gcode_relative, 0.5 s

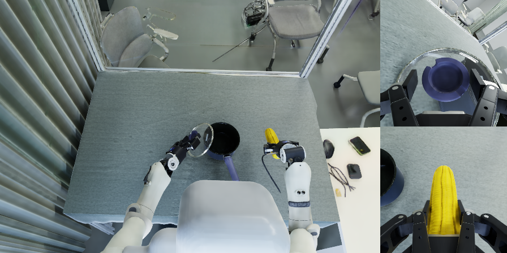R 493 -304 166, 58 3 -82, 15 -99 7, 46. L 560 39 88, 81 -50 -31, -17 -71 68, 74. Camera -16 34 1227, 48 2 -88, 3 -100 0

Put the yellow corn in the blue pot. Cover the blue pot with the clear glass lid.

T1 G91 G1 X0.3 Y1.4 Z0.2 A0.1 B0.0 C0.2 S0.9
T2 G91 G1 X1.1 Y0.7 Z1.8 A0.0 B-0.3 C0.1 S20.5
